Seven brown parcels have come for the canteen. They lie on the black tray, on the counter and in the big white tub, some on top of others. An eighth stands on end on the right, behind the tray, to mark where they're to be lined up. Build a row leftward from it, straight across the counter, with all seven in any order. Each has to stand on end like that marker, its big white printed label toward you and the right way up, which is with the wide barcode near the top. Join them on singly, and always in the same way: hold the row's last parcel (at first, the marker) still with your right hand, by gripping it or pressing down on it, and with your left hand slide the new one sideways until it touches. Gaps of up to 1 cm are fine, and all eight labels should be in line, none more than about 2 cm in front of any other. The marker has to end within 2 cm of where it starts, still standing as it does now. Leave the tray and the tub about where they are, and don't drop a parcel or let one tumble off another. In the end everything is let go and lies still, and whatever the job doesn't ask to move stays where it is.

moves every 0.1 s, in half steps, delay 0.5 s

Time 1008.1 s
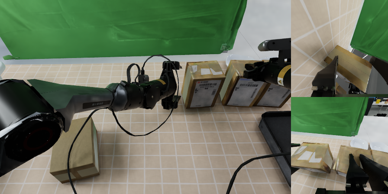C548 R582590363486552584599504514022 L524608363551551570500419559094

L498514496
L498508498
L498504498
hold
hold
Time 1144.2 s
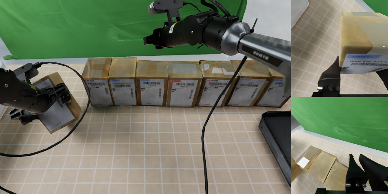C548 R508576380464560571592511538023 L432599335497585552589479540082

L495498563541510514490
L495486535525502506490
L494480521516500503490
L495478512510498499490
L495478510510498499490
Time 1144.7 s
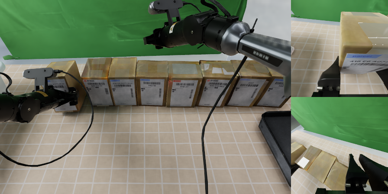C548 R508576380464560571592511538023 L431608357501559581600495502082

L495478510510498499490
L495478510510498499490
L497480508508500499490
L497484506
L496488504
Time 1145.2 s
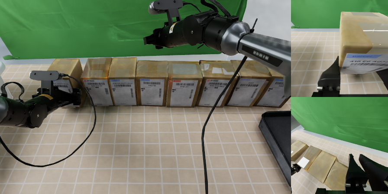C548 R508576380464560571592511538023 L431610361502551586600499499082

L500490504
L502490504
L502492504
L502494502
L500496502
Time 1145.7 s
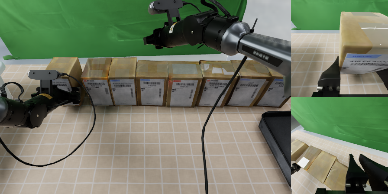C548 R508576380464560571592511538023 L430608362501548587600499499082

hold
hold
hold
R486500497500496498500 L500506500
R469500493500492498500 L500516498
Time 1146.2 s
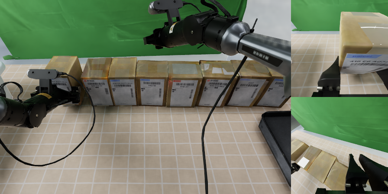C548 R508576380464560571592511538023 L430608362501548588600500499082

R420498479500482496500 L500524498
R377496467501472494500 L500536496
R337500452503464494500 L499536494496500498505
R321504445503460494500 L499530492
R323516447505462494500 L499524490494500501519
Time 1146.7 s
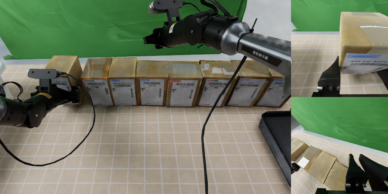C548 R507576380464560571592511538023 L430607363501547588600499499082

R329528451507464493500 L501524488494500501519
R370540459505474494500 L500516476492500501511
R409548468502482496500 L499510464490500501500
R452550480497490494500 L499494438490500501500
R479546494495496494500 L497482416488500501500
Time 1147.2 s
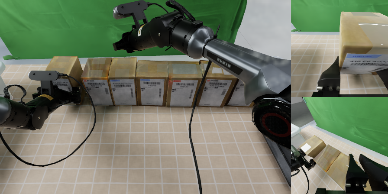C548 R480576374452560564583507555023 L430609364502545590600499499085

R492540497495498494500 L492480408488496499500
R496534496495498494500 L488482409488492495500
R497520494 L475478418486474475500
R497510494 L460474427482456455500
R495504494 L451476442480442435500
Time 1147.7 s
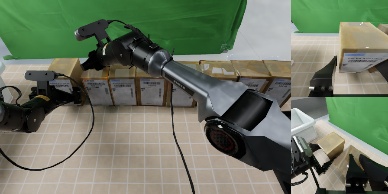C548 R458586367445561557574504567023 L430604359502543590600499499099

R495506494 L452482452481436423500
R497506494 L459490469483436415500
R497504494 L464492483484438411500
R498504496 L472504498484442409494
R500504498 L475514508484444407494
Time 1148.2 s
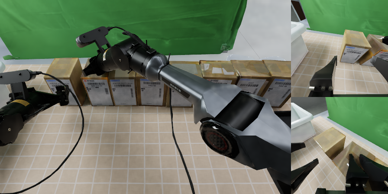C548 R458591367446564555574504567023 L425592345495544590598485513099

R500504498 L480528522482448405494
R500504498 L481546532478450404500
R500504498 L492564547474466408500
L501574558472478414500
L518586567472506432500
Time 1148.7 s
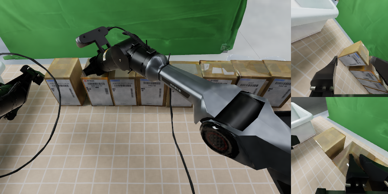C548 R458591367446564555574504567023 L413587342485555582559438552096

L530592572473528446500
L534590565480538460500
L533582555487536467500
L530568542492526473500
L527556534494514476500
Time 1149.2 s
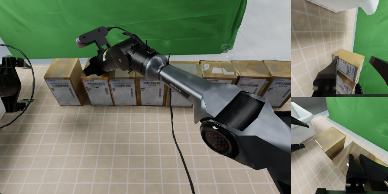C548 R458591367446564555574503568023 L405596351498570572498428570092

L524538518496508482500
L520524504497506486500
L520514496497508490500
L520512494497508492500
L520512494497508492500
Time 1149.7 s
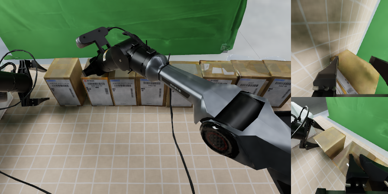C548 R458591367446564555574503568023 L407612365524574563494437577092

L519514492495506492500
L518512494495506494500
L510506497
L506502497
hold
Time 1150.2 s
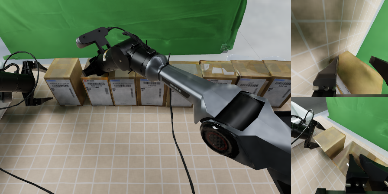C548 R458591367446564555574503568023 L408614368527573563492437577092

hold
hold
hold
hold
hold
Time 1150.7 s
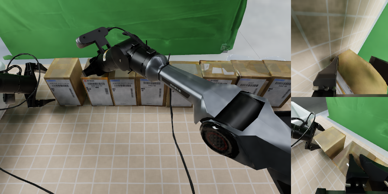C548 R458591367446564555574503568023 L410615367531573561492438578092

hold
L512500503502502500500
L525500506504504500500
L539500505502508500500
L548502500502510498500
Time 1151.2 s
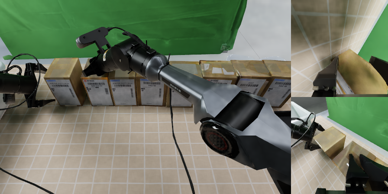C548 R458591367446564555574503568023 L410616367531573560492439579092

L554502493500512498500
L557504489498512498500
L555502487498512496500
L551500486498510496500
L533498489498506498500
L519498490
L501498492
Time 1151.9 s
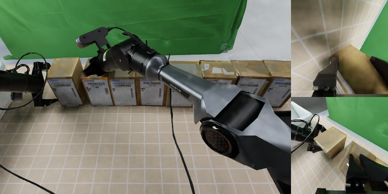C548 R458591367446564555574503568023 L417616368535573559497438578092

L487498493500498500500
L477498494500494500500
L467498495500492500500
L473498494500494500500
L485498493
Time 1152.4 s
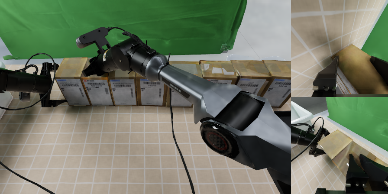C548 R458591367446564555574503568023 L423616367538573557500439579092

L495498494
L499500494
L499498494
L499498494
L500498496
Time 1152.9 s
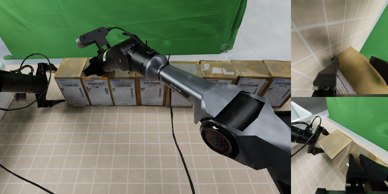C548 R458591367446564555574503568023 L420616367537573558498439579092

hold
hold
hold
hold
hold
R500484500502500502500 L497490492502500502500
